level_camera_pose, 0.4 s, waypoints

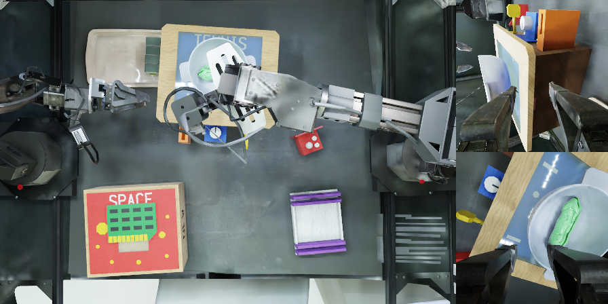R 24 663 137, -5 99 16, -42 -17 89, 31. L -174 735 130, 93 35 -7, -35 93 -3, 36. Camera 886, 2 100 3, 100 -2 0
R506666284495599516458483589031 L456684283593535493465593497036

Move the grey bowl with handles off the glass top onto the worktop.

R505664283493598516458483589030 L456683287594534494466594501035
